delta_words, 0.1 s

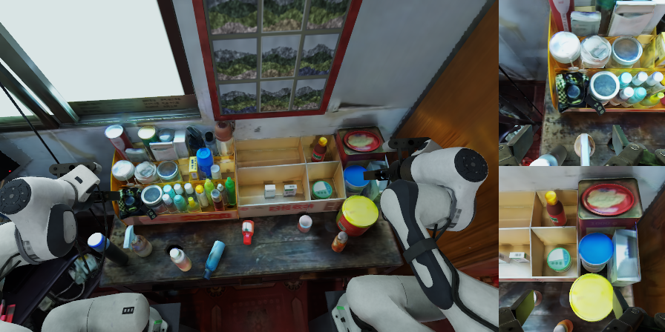R 408 776 471, -5 88 47, 100 2 8, 88. L -477 792 406, -2 89 45, 100 -1 7, 88. Camera 1179, -1 83 55, 100 2 0

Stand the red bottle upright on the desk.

R left 8 down 4 near 1 tipaway 0 close 11
